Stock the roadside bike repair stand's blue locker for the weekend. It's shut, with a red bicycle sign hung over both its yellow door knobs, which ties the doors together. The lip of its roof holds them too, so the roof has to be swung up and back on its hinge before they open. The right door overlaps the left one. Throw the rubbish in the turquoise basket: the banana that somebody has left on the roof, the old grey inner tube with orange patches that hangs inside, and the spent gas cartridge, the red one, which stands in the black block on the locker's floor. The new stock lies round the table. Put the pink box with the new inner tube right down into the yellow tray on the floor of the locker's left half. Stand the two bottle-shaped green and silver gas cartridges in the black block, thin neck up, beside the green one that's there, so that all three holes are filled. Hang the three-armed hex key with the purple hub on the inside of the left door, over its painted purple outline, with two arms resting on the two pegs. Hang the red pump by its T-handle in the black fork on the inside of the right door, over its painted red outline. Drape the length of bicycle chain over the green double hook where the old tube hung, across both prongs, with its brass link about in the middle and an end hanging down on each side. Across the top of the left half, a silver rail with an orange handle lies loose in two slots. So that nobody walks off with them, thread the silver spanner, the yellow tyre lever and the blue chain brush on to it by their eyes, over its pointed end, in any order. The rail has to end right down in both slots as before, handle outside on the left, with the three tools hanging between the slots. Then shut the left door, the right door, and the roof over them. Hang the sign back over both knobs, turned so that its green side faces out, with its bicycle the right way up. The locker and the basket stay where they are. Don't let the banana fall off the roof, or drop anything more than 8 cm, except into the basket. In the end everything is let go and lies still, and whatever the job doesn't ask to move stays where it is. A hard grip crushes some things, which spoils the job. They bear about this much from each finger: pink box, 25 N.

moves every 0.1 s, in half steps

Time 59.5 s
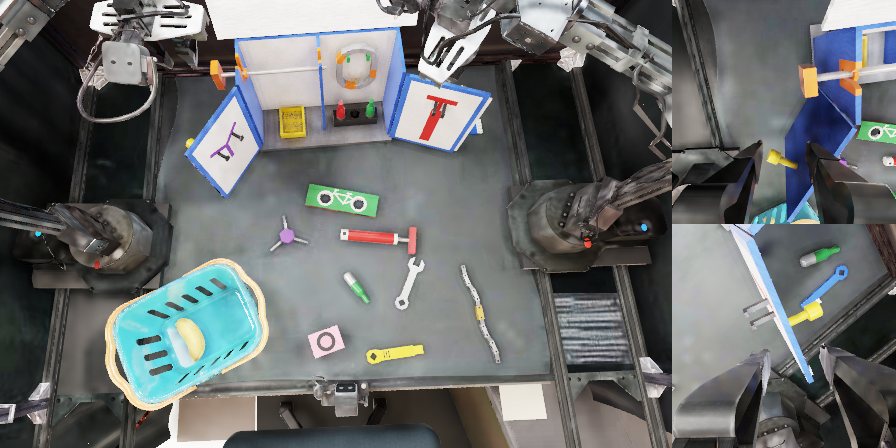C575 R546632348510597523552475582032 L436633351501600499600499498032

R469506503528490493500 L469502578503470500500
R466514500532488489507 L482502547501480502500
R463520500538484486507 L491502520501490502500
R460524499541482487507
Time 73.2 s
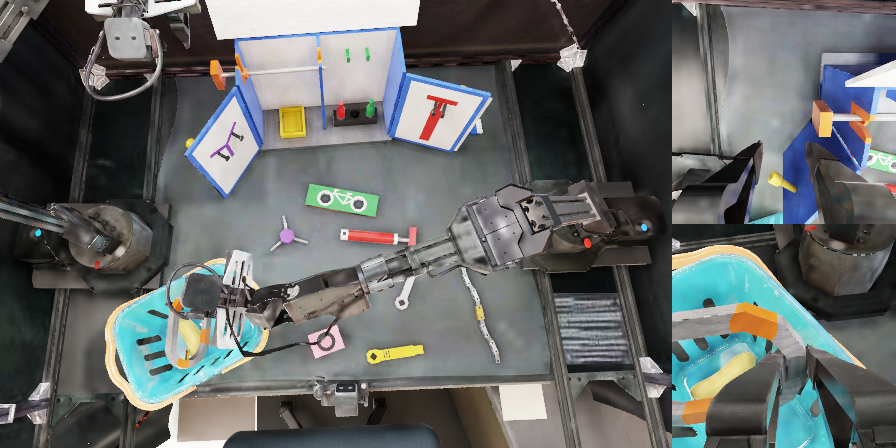C575 R437665259411546508507498600011 L433633359500600500600500510032

R500504500
hold
hold
hold
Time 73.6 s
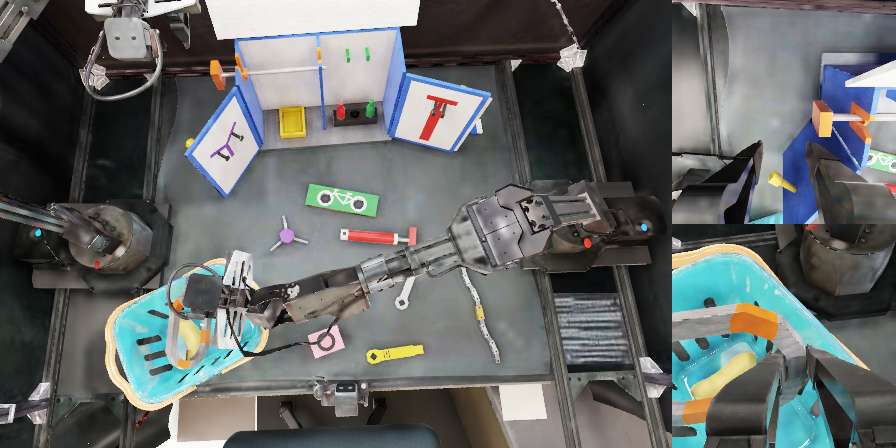C575 R437665258411545507507498600011 L433633359500600500600500510032

hold
hold
R500502503500500500524
R500502500499500498524
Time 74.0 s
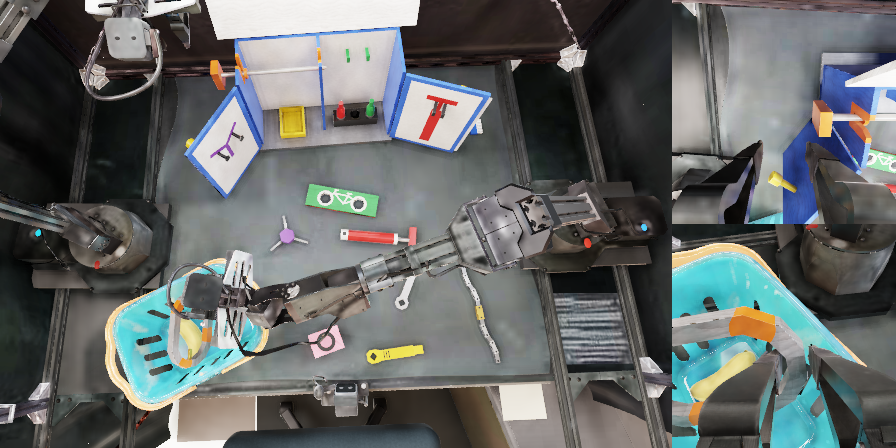C575 R437665258411546507507498600024 L433633359500600500600500510032

R498500501500500500518
hold
hold
hold
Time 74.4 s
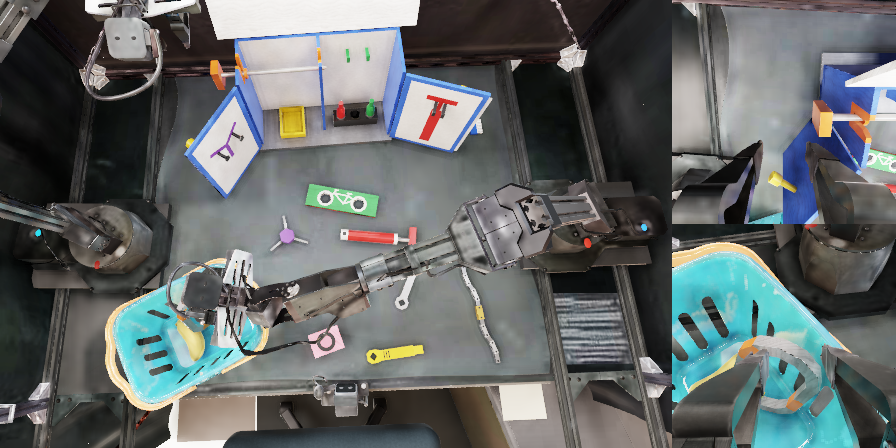C575 R437665259411546507507498600034 L433633359500600500600500510032

hold
R500476497
R499454498
R516442516497508500500
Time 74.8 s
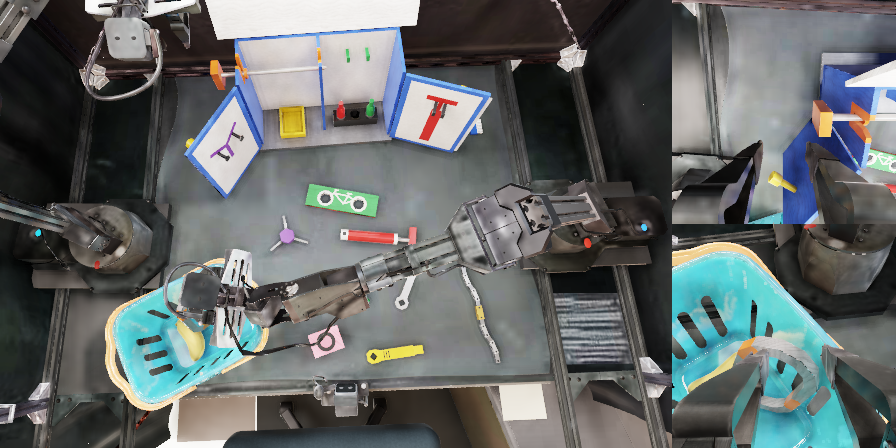C575 R437664259412547508507497600034 L433633359500600500600500510032

R535436536493516501500
R546430545493518501500
R552442556494520499500
R557464562496522495500
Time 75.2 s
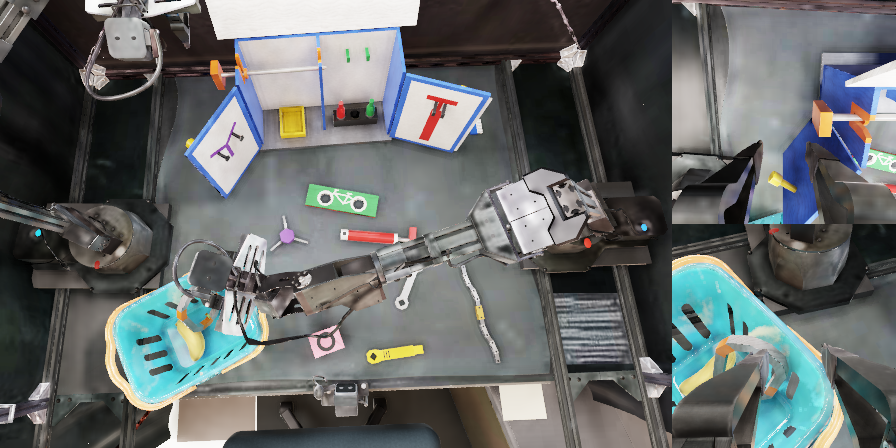C575 R444658267415550516518500598034 L433633359500600500600500510032

R561474567496522495500
R543480548499516498500
R543482548499516498500
R549488553500518497500
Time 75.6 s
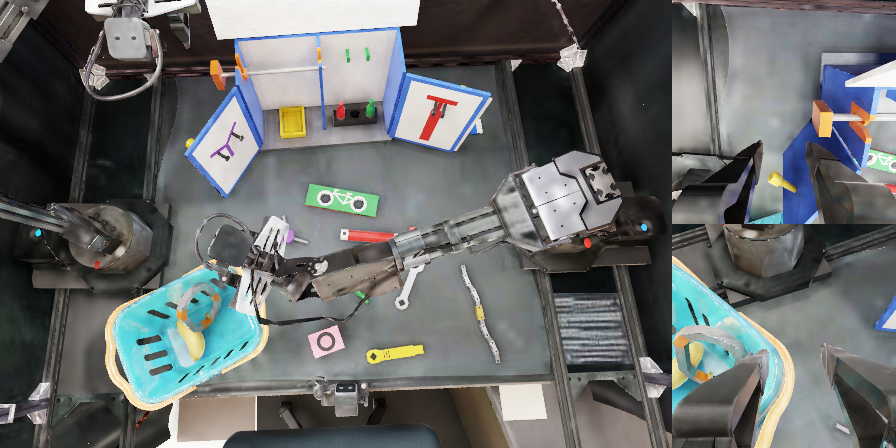C575 R452657276419553525529501596034 L433633359500600500600500510032

R560490562499520496500
R543488548500516497500
R541492549502516499500
R549498553502520499500
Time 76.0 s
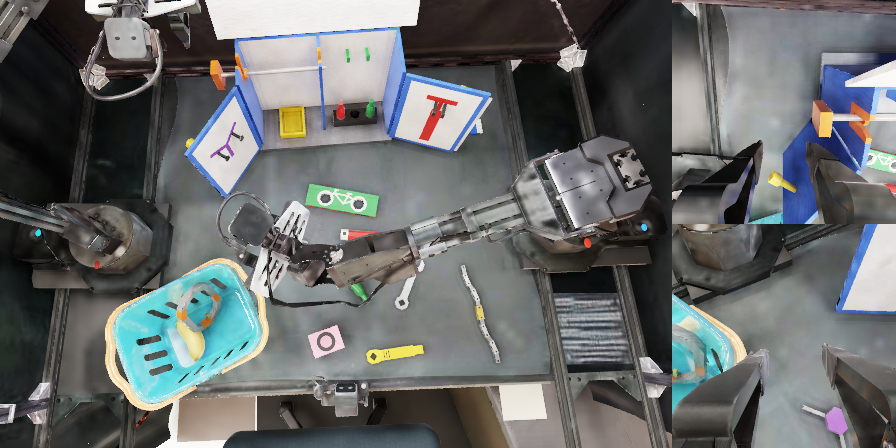C575 R460658285423555533539500592034 L433633359500600500600500510032

R558500563500522497500
R541494546500516500500
R541496549500516500496
R549502556503520500500
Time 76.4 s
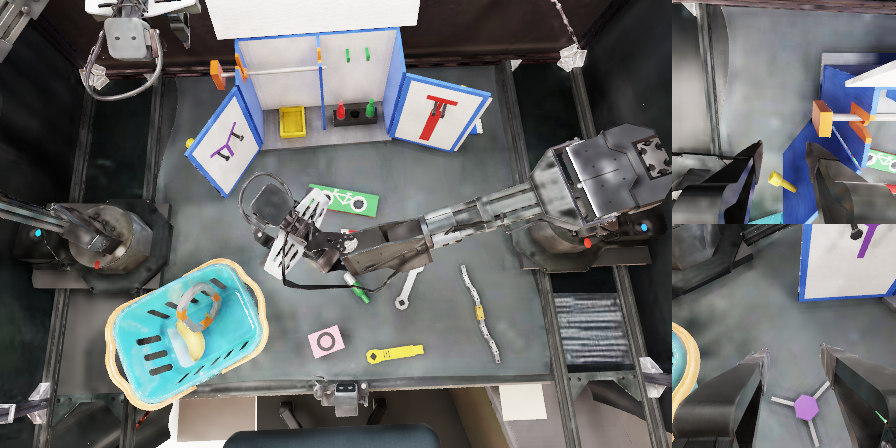C575 R466659292427556540548500588033 L433633359500600500600500510032

R557506562503522500500
R540500548503516500500
R541504549503516500500
R549508556503520500500
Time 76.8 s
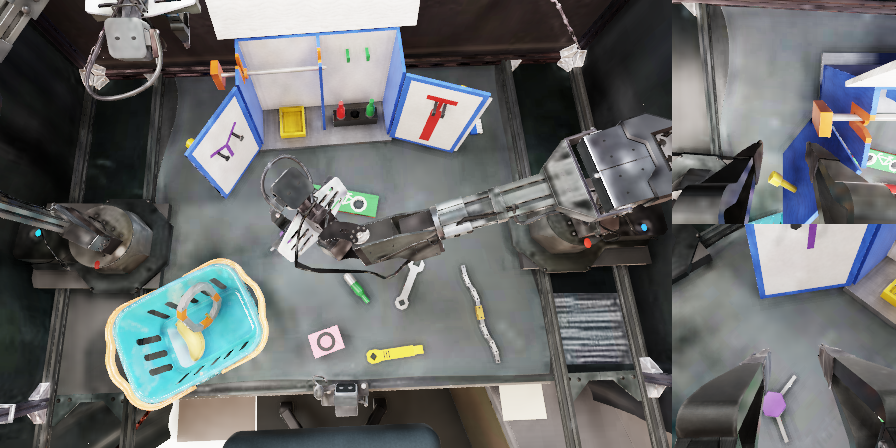C575 R475661302433555549559499581031 L433633359500600500600500510032

R558510566504524499500
R541506549504516499500
R541508549504516499500
R548512554504520502500
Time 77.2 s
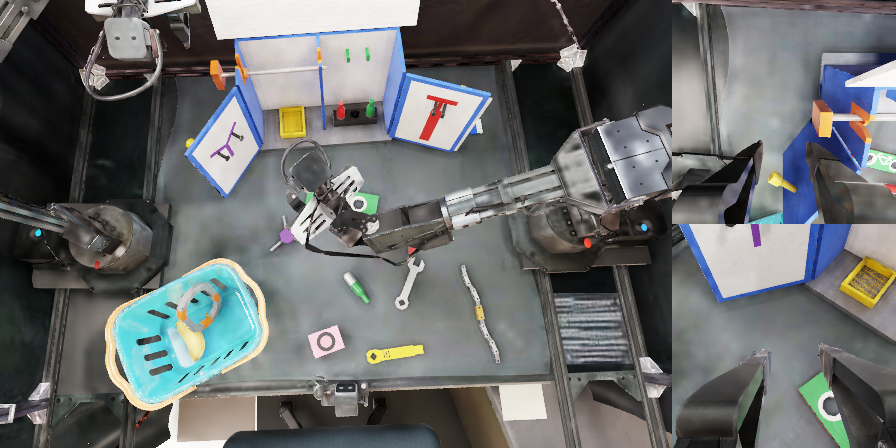C575 R482663310439555557567498574031 L433633359500600500600500510032

R555516566506524501500
R539508550506516501500
R539512550506516501500
R546514555507520502500
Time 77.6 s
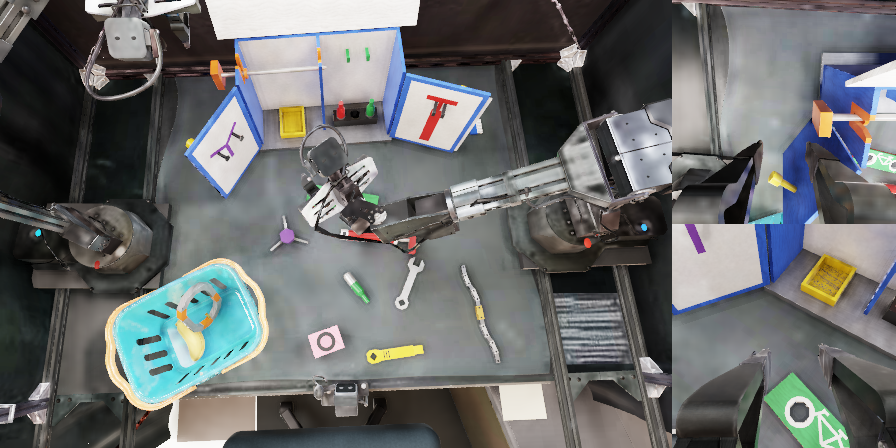C575 R489666319445553565575497566031 L433633359500600500600500510032

R554518565507524502500
R538510549506516501500
R539514550506516501500
R542518556507520502500
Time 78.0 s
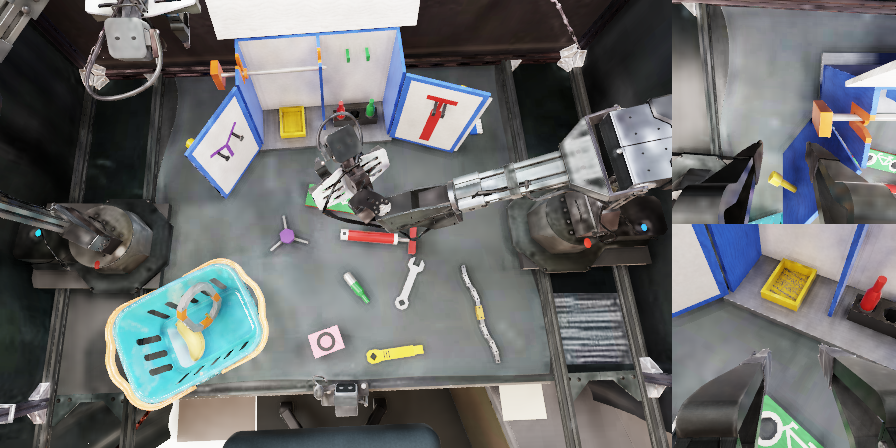C575 R494668327452551571582497558031 L433633359500600500600500510032

R551524567510524502500
R538518552507518499500
R535522551507516499500
R536530559508520501500
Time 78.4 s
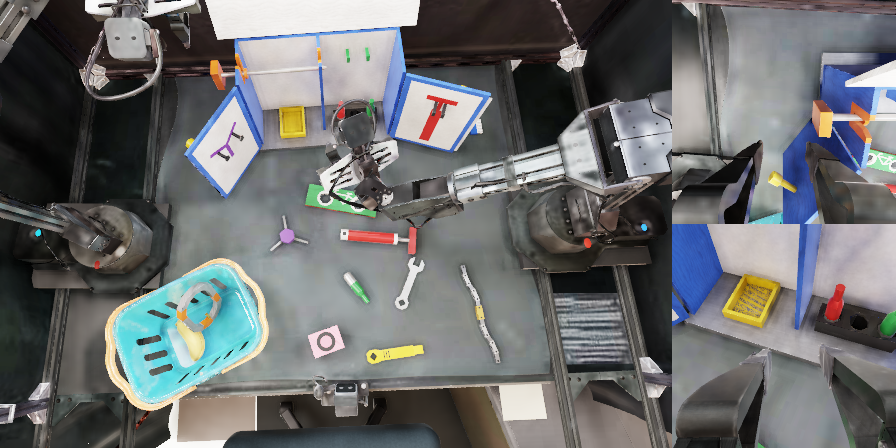C575 R501670338460547579589499546031 L433633359500600500600500510032

R538536562510520499500
R535534554509518498500
R522530545506512498500
R514528538505508496500
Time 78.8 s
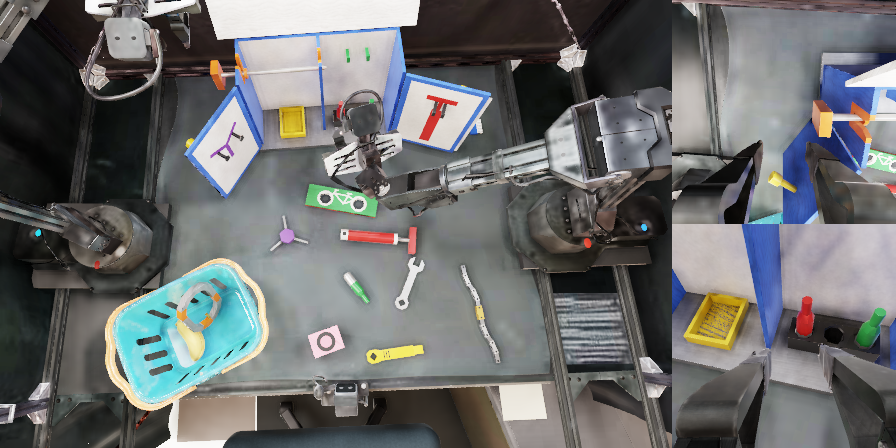C575 R505674347467543584593499538031 L433633359500600500600500510032

R507526533505508496500
R506522529503506497500
R501516523503504500500
R498512520503504500500
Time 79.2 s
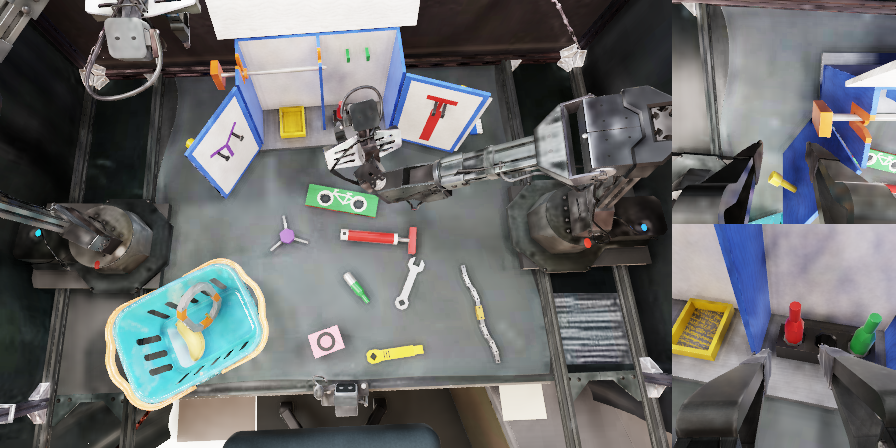C575 R505677351470543585594498535031 L433633359500600500600500510032

R500512518
R500510518503504500500
R498510520504506502500
R499510514
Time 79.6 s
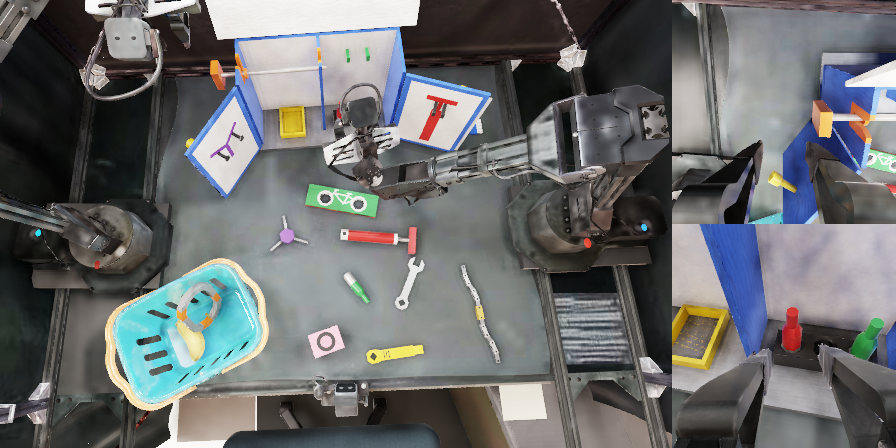C575 R505678354471542586594498533031 L433633359500600500600500510032

R499506508
R499504506
R501504504
hold
R503502503
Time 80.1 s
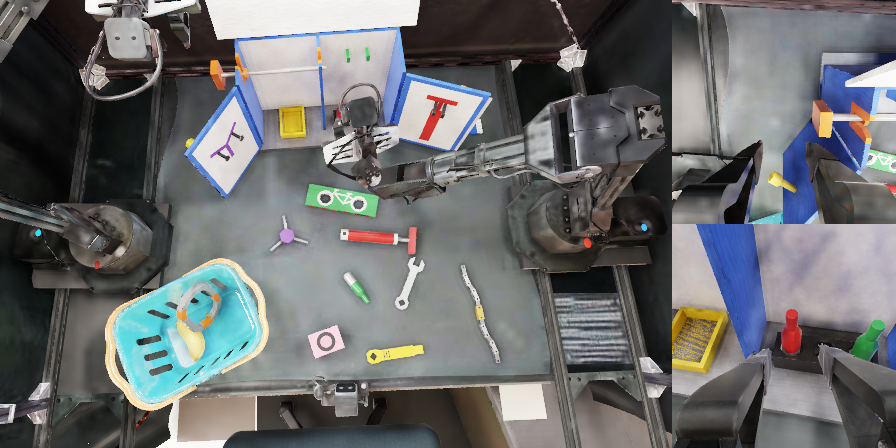C575 R505679354472541587595498532031 L433633359500600500600500510032

R503504503
hold
hold
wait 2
R497508518
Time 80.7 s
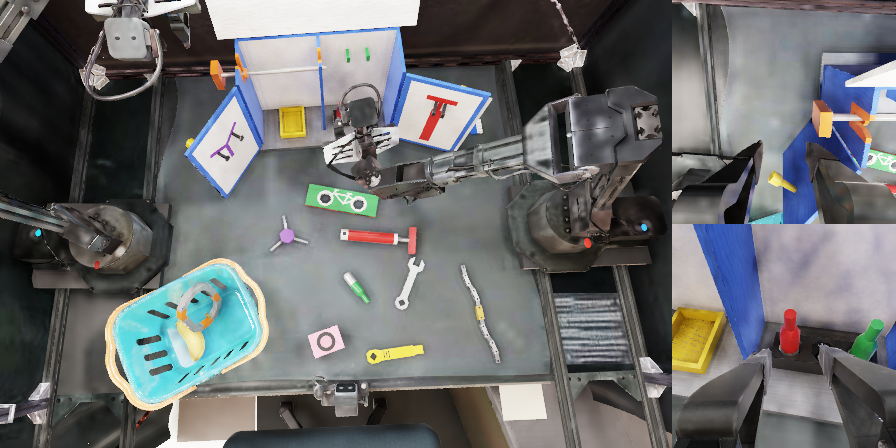C575 R505679355472541587595498532031 L433633359500600500600500510032

R489512530
R490516537
R492510525
R493510516
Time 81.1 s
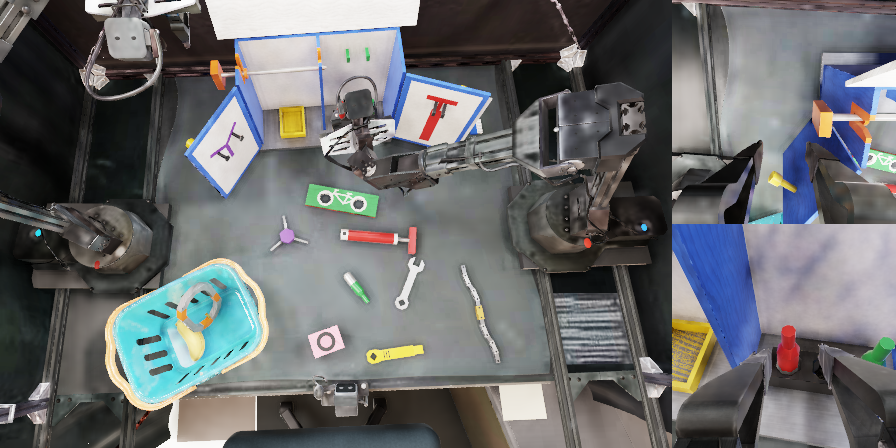C575 R504681361473541587595497531031 L433633359500600500600500510032

R490508513
R490508513
R493506516
R494506515
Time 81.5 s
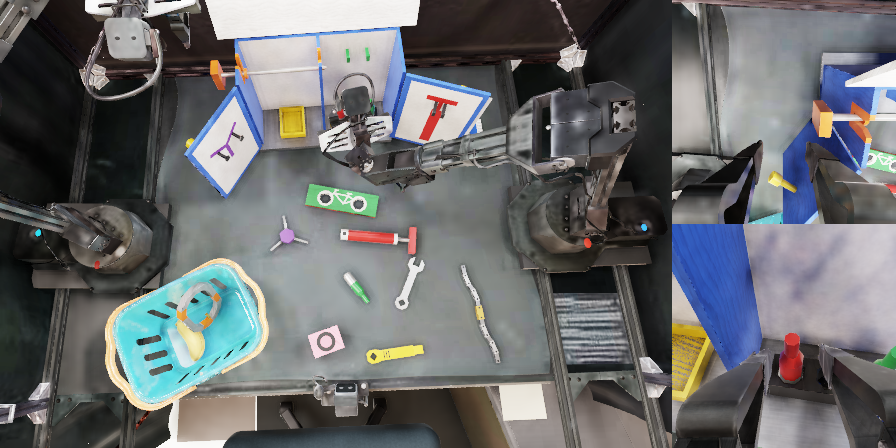C575 R503683363472541587595497531031 L433633359500600500600500510032

R492504515
R490504513
R494504508
R495500504
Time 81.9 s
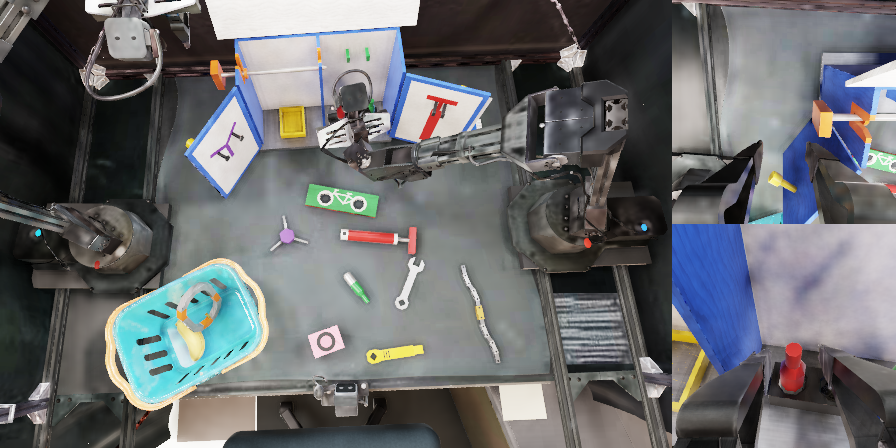C575 R502684365472541587595497531031 L433633359500600500600500510032

R496498498
hold
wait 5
R497498500500500500469
R497498500500500500469
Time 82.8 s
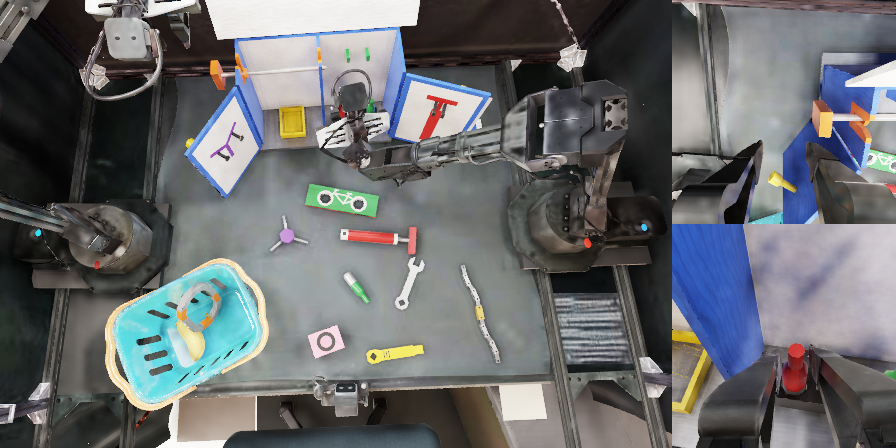C575 R502684365472541587595498531013 L433633359500600500600500510032

R501500502500502500484
R500500500500500500491
R501498502500500500491
R500500500500500500491
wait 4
R500476500
R500452500
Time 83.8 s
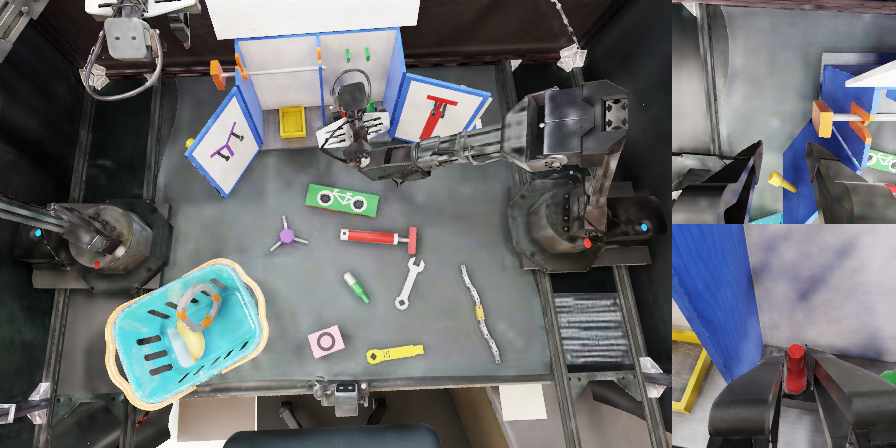C575 R502683365473541587595497532009 L433633359500600500600500510032

R500432500
R500420500
R500444500
R498464501
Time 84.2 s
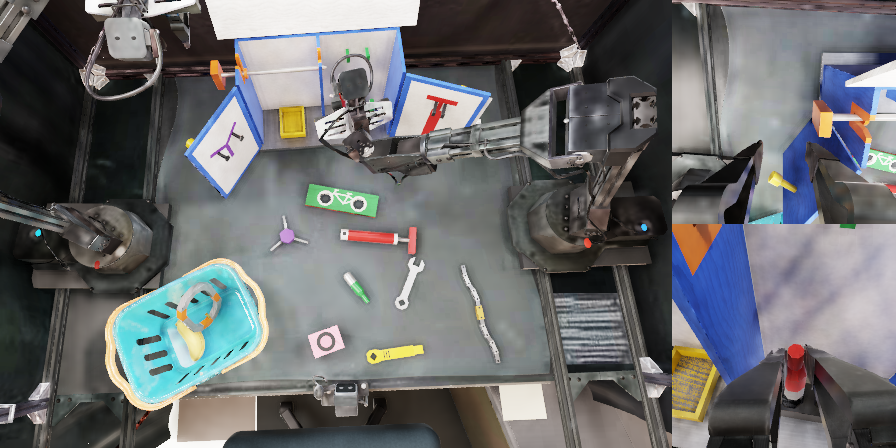C575 R502674365473541587595497531009 L433633359500600500600500510032

R497482500
R498484501
R501484473
R503482441
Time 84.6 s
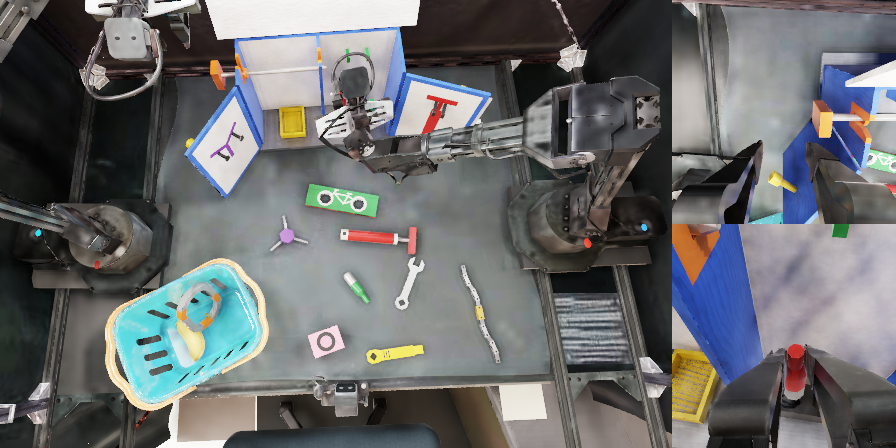C575 R502673365473541587595497530009 L433633359500600500600500510032

R503486432
R503494419
R509496417
R510498431
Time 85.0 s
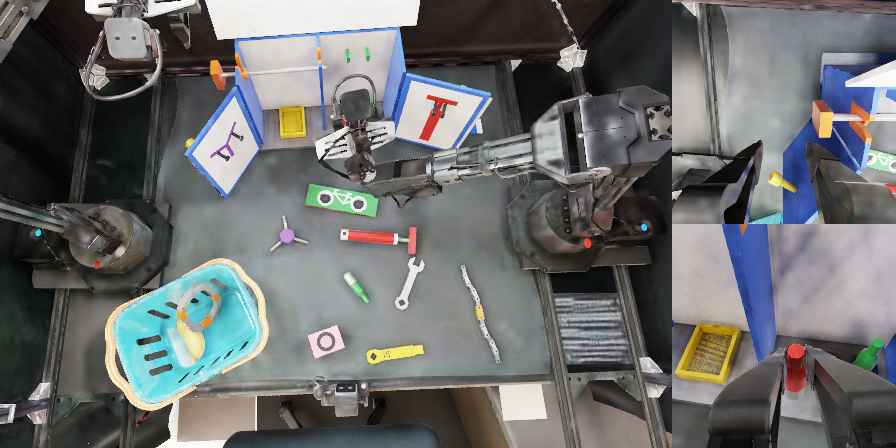C575 R502671352473541587595498531009 L433633359500600500600500510032

R501494429496488495491
R493490425494480492491
R486488418494476490491
R491494440494482492491
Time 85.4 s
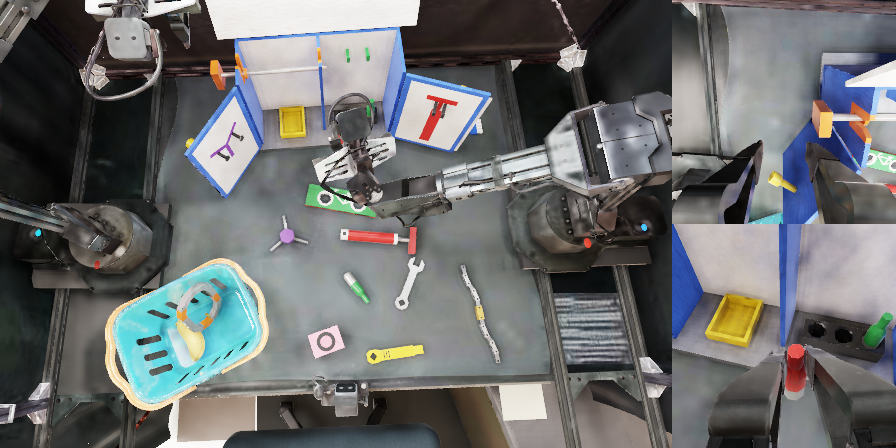C575 R500668340466544583591495540009 L433633359500600500600500510032

R484494443495482494491
R477486438495480494491
R466482422493474495491
R470480436494480499491
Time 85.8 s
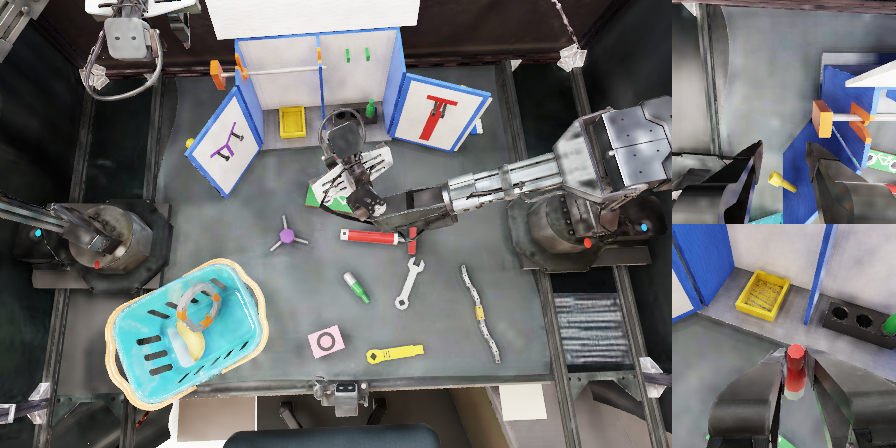C575 R497667331460548578587492549009 L433633359500600500600500510032

R466478437494480502491
R462476435494478499491
R456472422492476499491
R469480438494482499491
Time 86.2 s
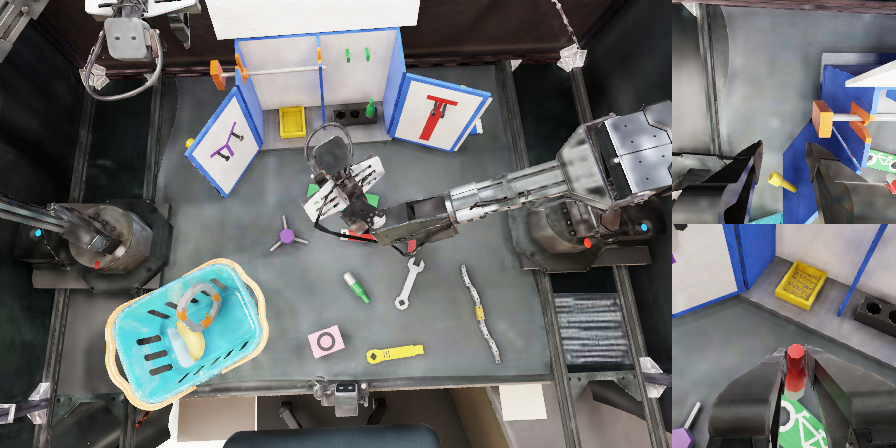C575 R492664321452551571580493560009 L433633359500600500600500510032

R467480439496482501491
R462480435496480501491
R454478423494476499491
R466488440494480499491
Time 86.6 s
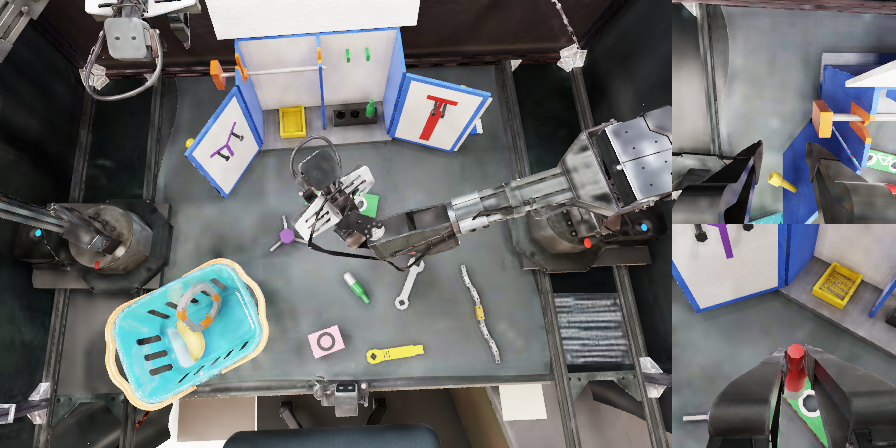C575 R485659310443553563572495569009 L433633359500600500600500510032

R464492439496480498491
R461492434496478498491
R452488420496476498491
R464494439497482500491
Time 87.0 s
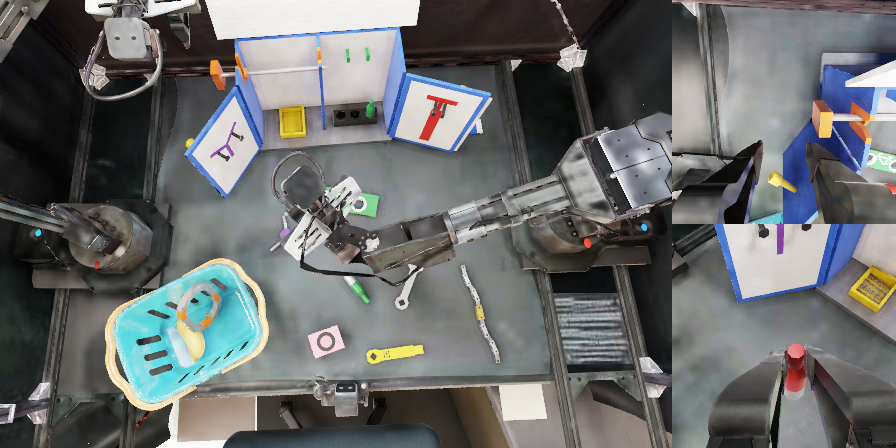C575 R479656301437554555564495577009 L433633359500600500600500510032

R465492436496480501491
R458494431497478500491
R452490420497476500491
R466494437496482501491
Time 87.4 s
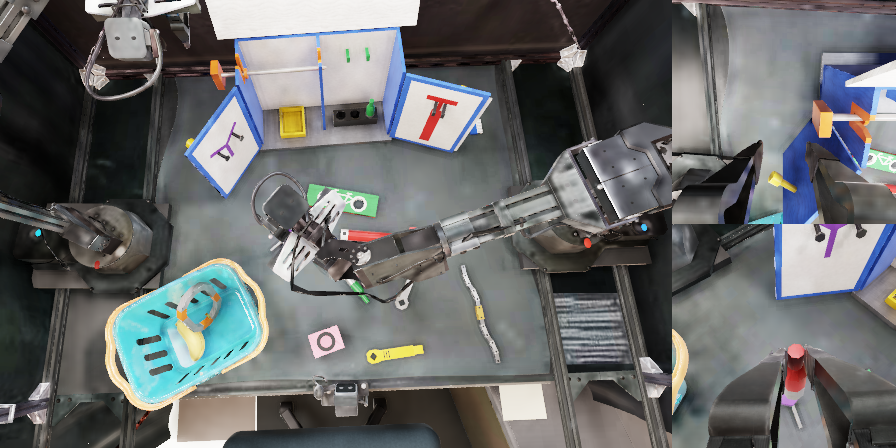C575 R473654292432555548556496583009 L433633359500600500600500510032

R465492436497480503491
R458490431497478503491
R449488420497476503491
R465492436497482503491
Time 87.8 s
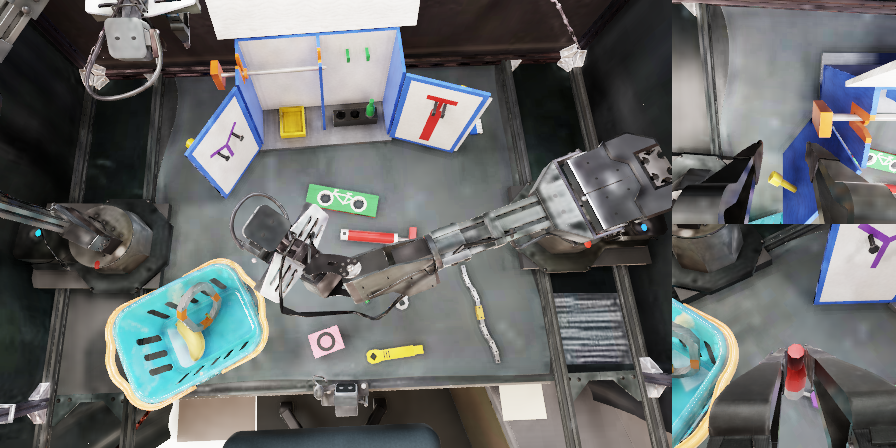C575 R466651282426555539545497589009 L433633359500600500600500510032

R465492436498482504491
R458492431498478504491
R451488419498474504491
R465492436498482504491
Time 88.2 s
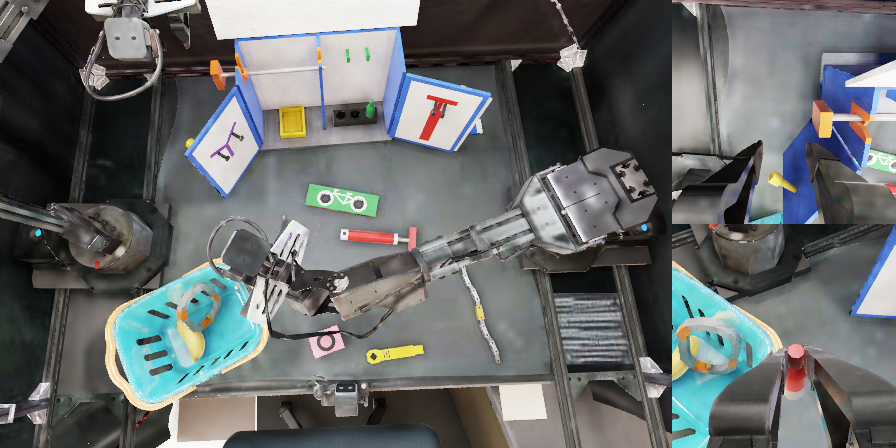C575 R459649272421553530535498594009 L433633359500600500600500510032

R465494433498482507491
R457492429498480507491
R451490416499474508491
R466490434498482507491
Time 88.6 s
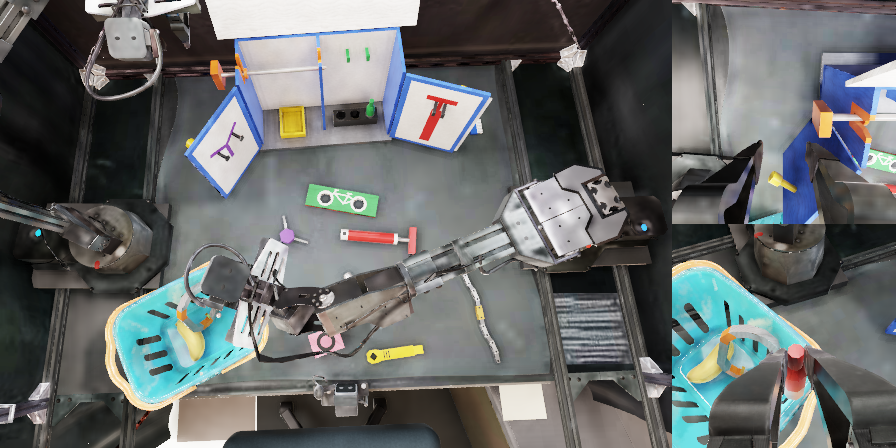C575 R453648264417551523526498597009 L433633359500600500600500510032

R465498433498482507491
R458504425499480508491
R452508418501476510491
R468502433499480508491
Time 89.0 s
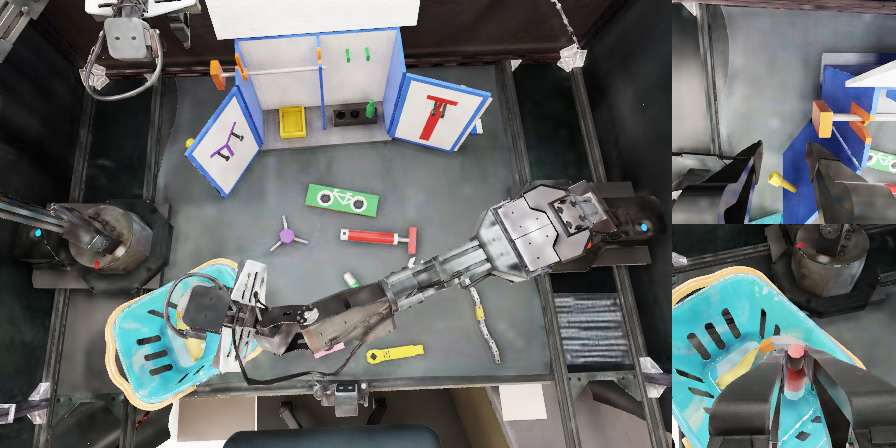C575 R445649253413547514515498599009 L433633359500600500600500510032

R478526448498486504491
R480542457500488503491
R481554461501488502491
R489534468500490503491
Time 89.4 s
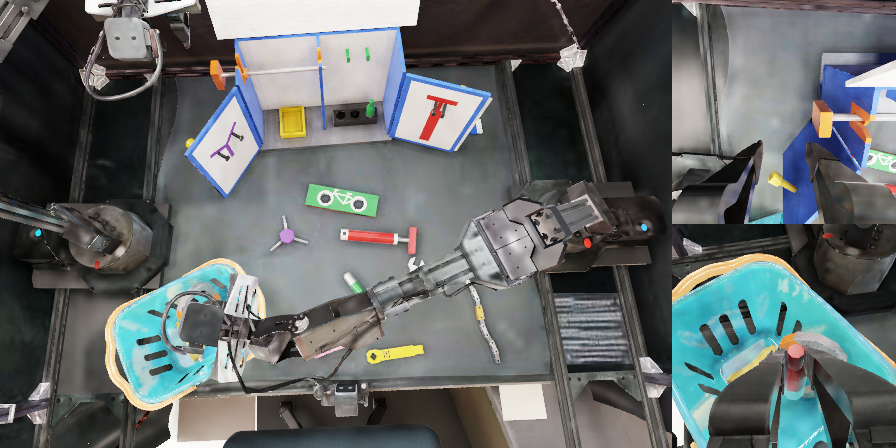C575 R442657248412547509509497600009 L433633359500600500600500510032

R495526475500492503491
R499524480498494504491
R503536485
R504538486
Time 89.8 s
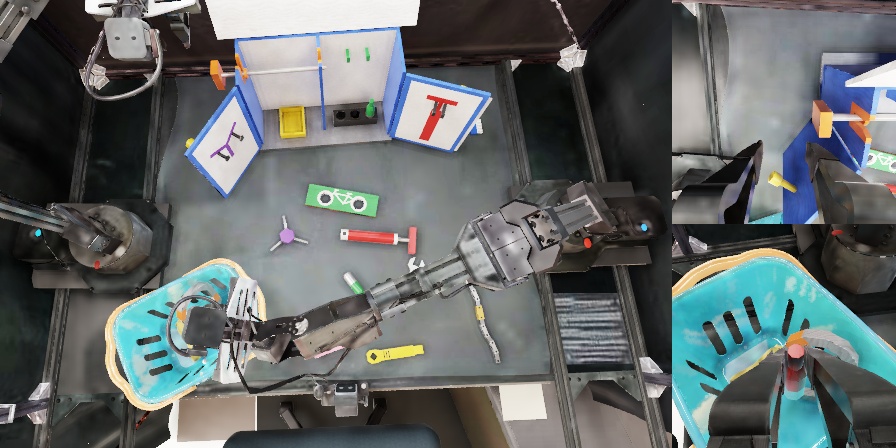C575 R441659247411545508508498600009 L433633359500600500600500510032

R504534486
R504530486
R504528483
R504526486
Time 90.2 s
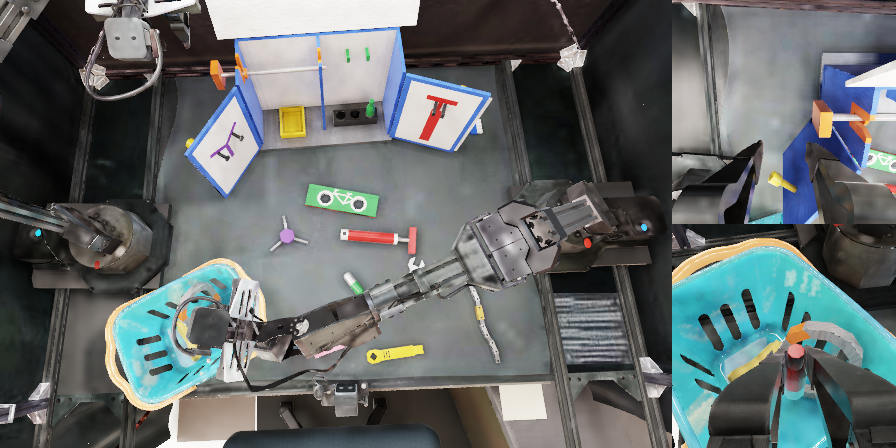C575 R441663247411545508507498600009 L433633359500600500600500510032

R505526488
R505524488
R504520486
R504514486
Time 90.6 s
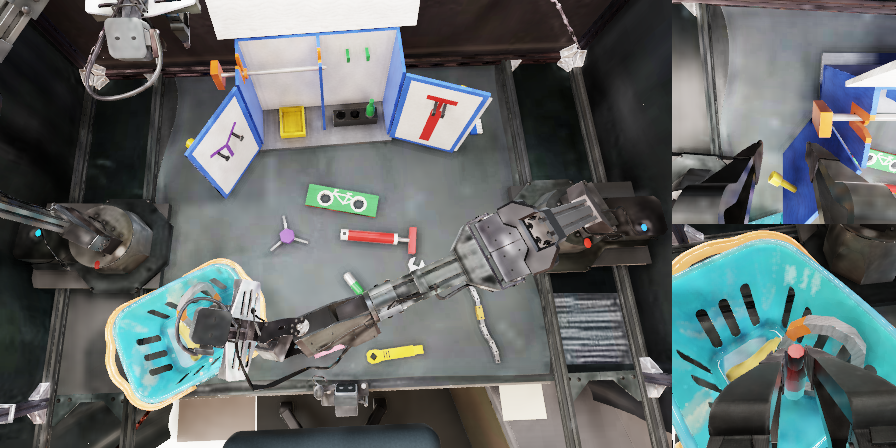C575 R441666247411545508507498600009 L433633359500600500600500510032

R504510486
R504510486
R504510486
R505510488
R505510488
R502502490
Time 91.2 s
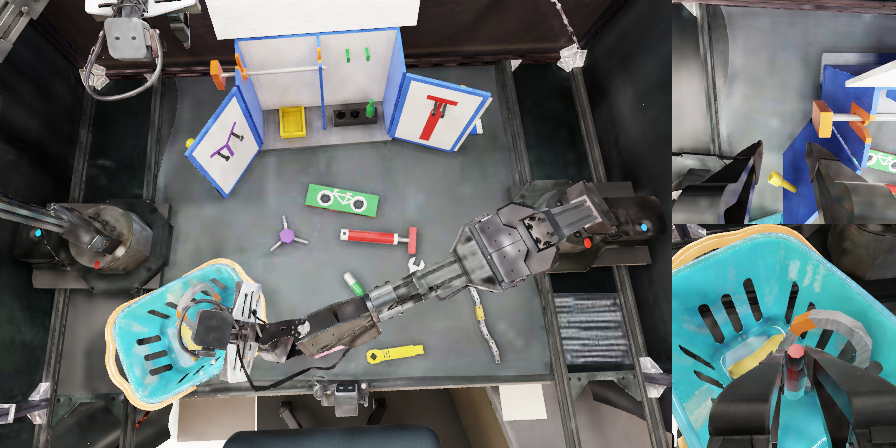C575 R441667246411546507507498600009 L433633359500600500600500510032

R502502496
hold
hold
hold
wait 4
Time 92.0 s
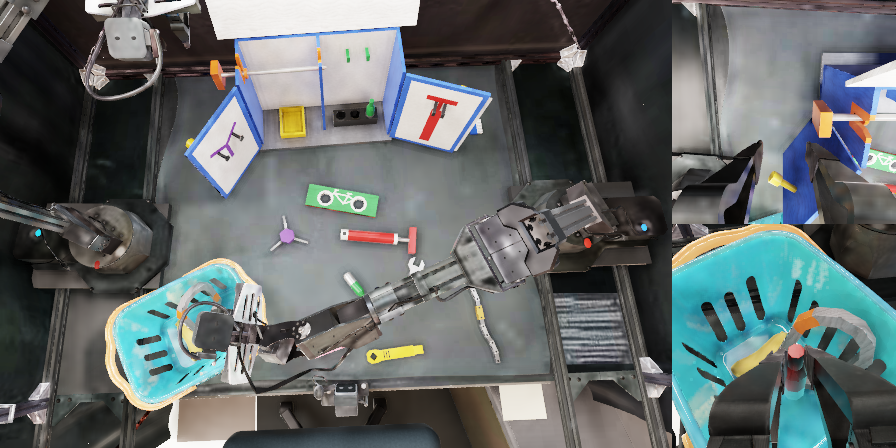C575 R441667245411546506506498600009 L433633359500600500600500510032

R500500500502500499524
R500500500502500499524
R500498500500500500518
hold
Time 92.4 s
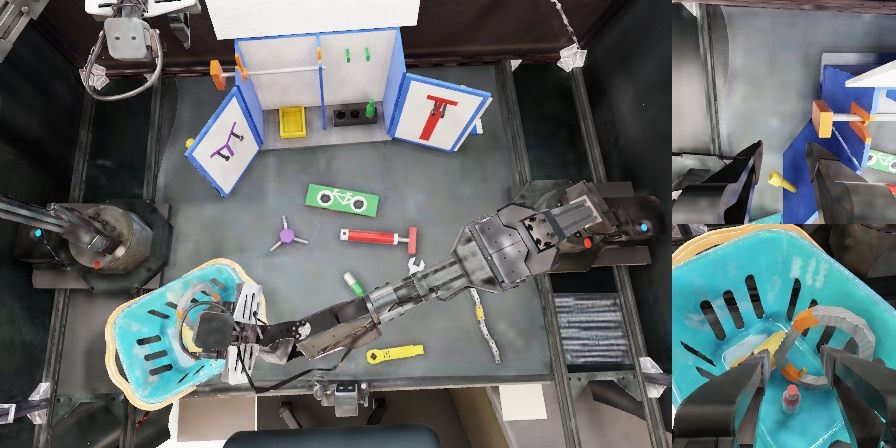C575 R442667246411546507506498600032 L433633359500600500600500510032

R499496498
R498496501
R499496498
R498464501
R497432500
R497408503
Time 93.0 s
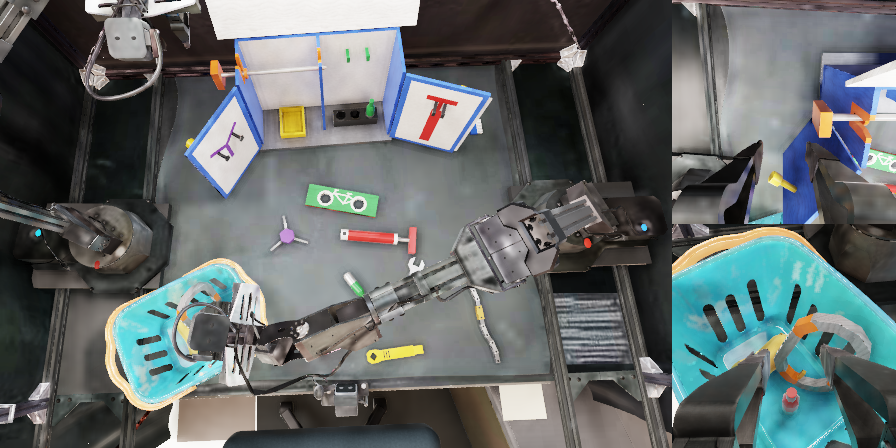C575 R441665245412547507505496600032 L433633359500600500600500510032

R498398501
R525400502493488504508
R552402503490472503508
R572428508488468502511
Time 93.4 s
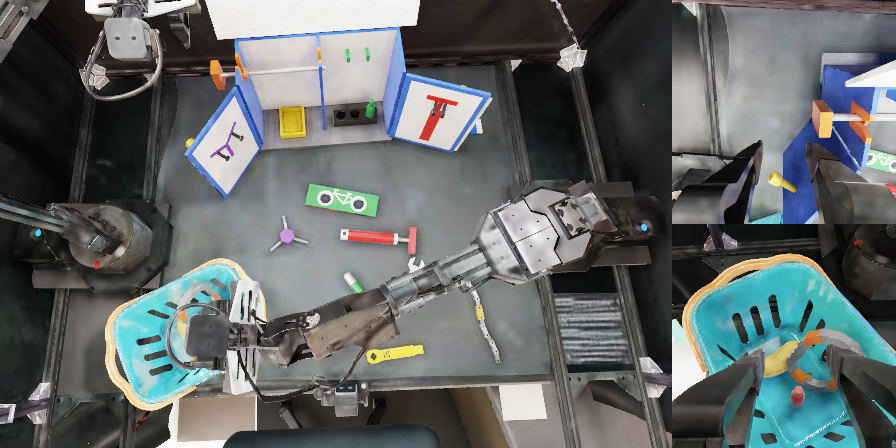C575 R447650243412547495494499600041 L433633359500600500600500510032

R580464514490472501508
R574488517492478499500
R576502510492480499508
R577508508488482502507
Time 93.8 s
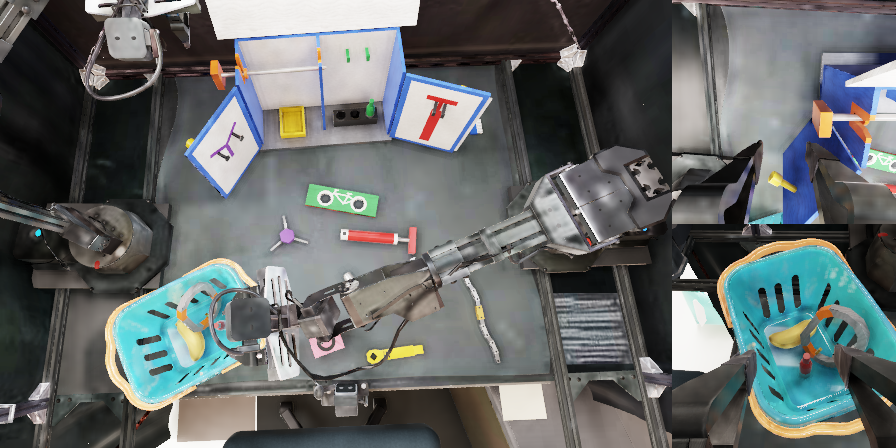C575 R461648243414547479478503598052 L433633359500600500600500510032

R582510507490482503500
R557510512491488502500
R556514511493492504508
R565522509491492505508
